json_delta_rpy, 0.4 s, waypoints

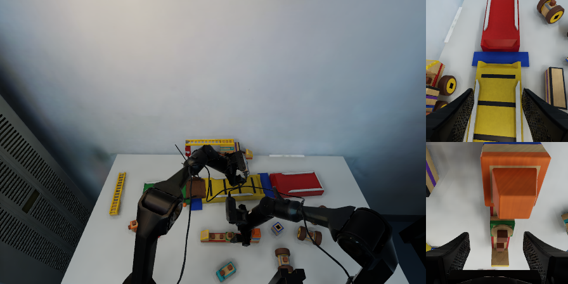R 215 19 56, -1 50 -86, -100 -1 0, 63. L 416 -21 141, 17 -67 -72, -99 -14 -10, 59. Camera -112 80 872, 70 2 -72, 1 -100 -1

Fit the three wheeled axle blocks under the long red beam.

{"right": {"position": {"x": -3.1, "y": 7.5, "z": -17.4}, "rotation": {"roll": 0.1, "pitch": -0.1, "yaw": -0.5}, "grip": 0.62}, "left": {"position": {"x": -0.2, "y": -0.2, "z": 0.0}, "rotation": {"roll": -0.5, "pitch": -0.2, "yaw": 0.0}, "grip": 0.59}}
